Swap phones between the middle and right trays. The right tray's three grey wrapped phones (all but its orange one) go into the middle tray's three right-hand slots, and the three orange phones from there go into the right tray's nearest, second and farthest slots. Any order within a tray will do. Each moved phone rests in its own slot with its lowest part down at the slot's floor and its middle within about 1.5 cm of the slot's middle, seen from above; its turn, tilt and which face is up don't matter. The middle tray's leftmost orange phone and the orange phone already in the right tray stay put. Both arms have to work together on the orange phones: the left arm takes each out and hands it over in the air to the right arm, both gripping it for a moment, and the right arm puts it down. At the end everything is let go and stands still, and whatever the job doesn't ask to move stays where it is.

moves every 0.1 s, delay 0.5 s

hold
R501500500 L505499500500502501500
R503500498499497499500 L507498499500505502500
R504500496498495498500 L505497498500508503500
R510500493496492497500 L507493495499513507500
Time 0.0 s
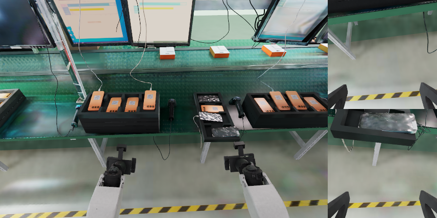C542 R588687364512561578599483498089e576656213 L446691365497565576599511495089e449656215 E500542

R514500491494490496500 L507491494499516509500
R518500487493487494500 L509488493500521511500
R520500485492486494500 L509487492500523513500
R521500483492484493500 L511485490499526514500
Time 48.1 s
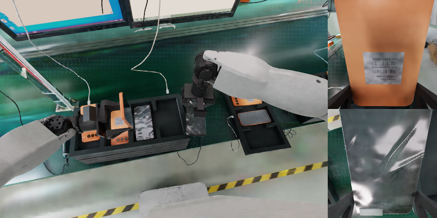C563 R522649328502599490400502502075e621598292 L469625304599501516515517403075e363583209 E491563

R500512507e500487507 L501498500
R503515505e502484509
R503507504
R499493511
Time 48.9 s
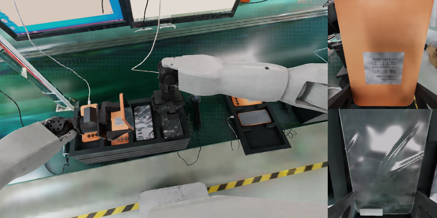C563 R501658327502599487401500483075e603594305 L469625303599501515514516402075e363583209 E491563

R500492507
R501496504
hold
hold
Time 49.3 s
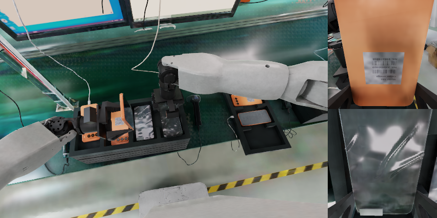C563 R500658328502599488401500483075e603593306 L469625303599501515514516402075e363583209 E491563

hold
hold
hold
hold
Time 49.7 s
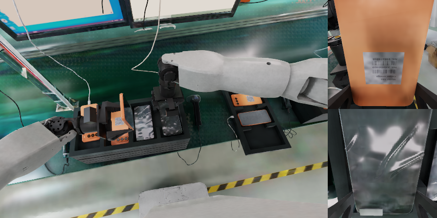C563 R500656330501599489401499485075e604591307 L469625303599501515514516402075e363583209 E491563

hold
R500502501499500499490
R499504503498500499490
R499508505
R499511505499500499490e494493506
R498513503e494493506
R497510506
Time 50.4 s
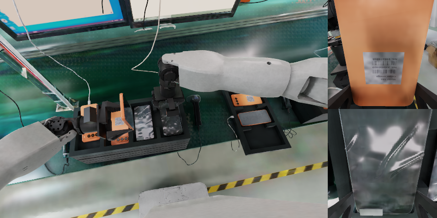C563 R500656330501599488401499485075e603591307 L469624303599501515514516402075e363583209 E491563

R496507507502499501490
R498509503504499501490
R498510499506499501490
R498510497507499501490
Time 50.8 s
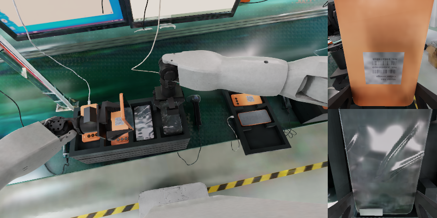C563 R502661332503599486401501487075e603590308 L469624303599501515514516402075e363583209 E491563

R499508498505499502490
R500507497
R501504498e501509495
R500503498e500508496
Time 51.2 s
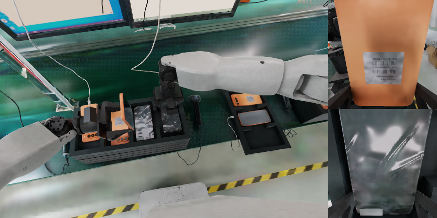C563 R501663335502600492401501486075e602590308 L469624303599501515514516402075e363583209 E491563

R499502498
R501503497
R500502498
R500502499
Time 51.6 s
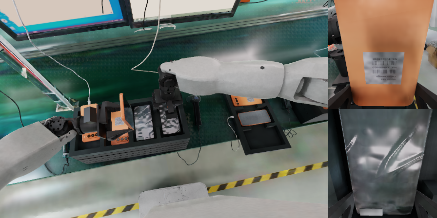C563 R500665335500600497401500486075e602591307 L469624303599501515514516402075e363583209 E491563

hold
hold
R500500499500500500514
R500500500500500500506
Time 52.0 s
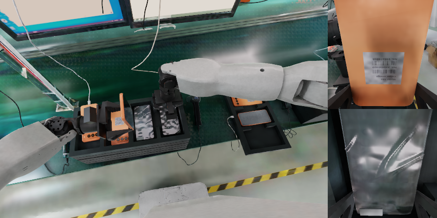C563 R500666334500600497401500486075e603593306 L469624303599501515514516402075e363583209 E491563

R500500500500500500505
hold
R500497499
R500494499
R500480500
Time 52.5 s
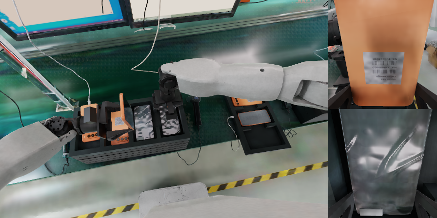C563 R500665334500600497401500486082e603593306 L469624303599501515514516402075e363583209 E491563

R500467501
R500461504
R501464504501502501500
R503477499497505503500
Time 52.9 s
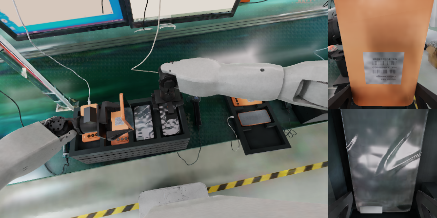C563 R500665333500600496401500485081e603592307 L469624303599501515514516402075e363583209 E491563

R504486495493507506500e513488500
R506488492489511510500e522491495 L504500500
R509486491486514512500 L509500501
R510478490483518515500 L522500503
